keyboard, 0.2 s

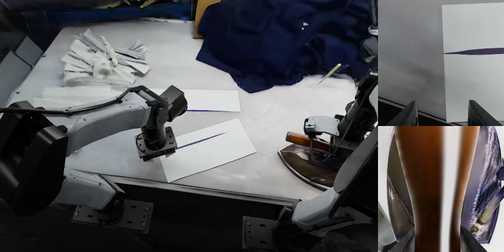R 398 596 289, 7 99 -9, 35 6 94, 32. L -87 648 299, -1 100 -2, 95 2 32, 41. Camera 704, 0 85 53, 100 0 0

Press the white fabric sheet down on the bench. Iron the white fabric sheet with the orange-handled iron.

R> x32
